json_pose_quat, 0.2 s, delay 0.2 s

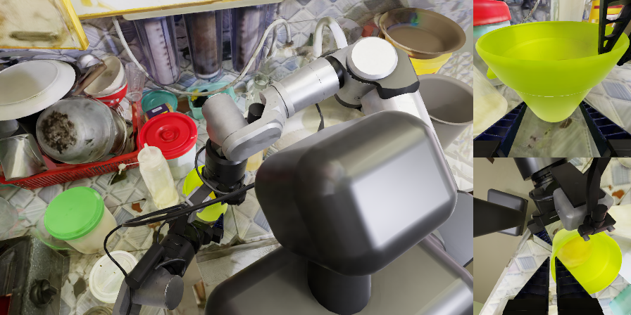R 328 -2 127, 1 16 -99, 96 28 5, 12. L 371 26 33, 56 -75 -36, -80 -60 0, 96. Camera 1 148 824, 49 -30 -82, -52 -86 0
{"right": {"position": [0.328, -0.002, 0.127], "rotation": [0.044, -0.597, -0.798, -0.067], "gripper": 0.012}, "left": {"position": [0.371, 0.026, 0.033], "rotation": [0.252, 0.737, -0.368, 0.508], "gripper": 0.096}}

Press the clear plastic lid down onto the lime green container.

{"right": {"position": [0.328, 0.000, 0.127], "rotation": [0.046, -0.597, -0.798, -0.070], "gripper": 0.030}, "left": {"position": [0.370, 0.027, 0.031], "rotation": [0.254, 0.739, -0.366, 0.505], "gripper": 0.103}}
